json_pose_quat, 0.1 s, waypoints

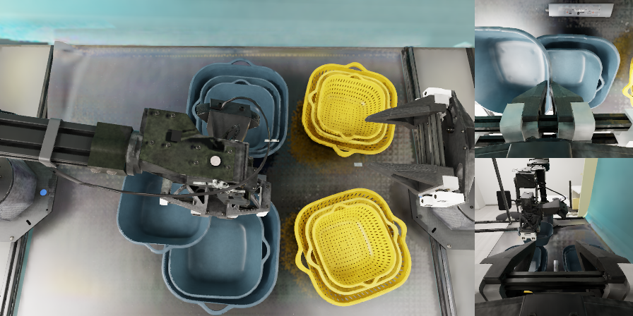R 25 -183 306, 7 100 -4, 100 -7 0, 61. L -42 44 174, -3 17 -98, -7 -98 -17, 2. Camera -129 12 716, 29 -2 -96, 2 -100 3
{"right": {"position": [0.025, -0.183, 0.306], "rotation": [0.475, -0.528, -0.490, -0.506], "gripper": 0.061}, "left": {"position": [-0.042, 0.044, 0.174], "rotation": [0.087, -0.995, 0.035, 0.017], "gripper": 0.002}}

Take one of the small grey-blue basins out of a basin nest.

{"right": {"rotation": [0.475, -0.527, -0.490, -0.507]}, "left": {"position": [-0.018, 0.065, 0.163], "rotation": [0.101, -0.994, 0.032, 0.032], "gripper": 0.000}}
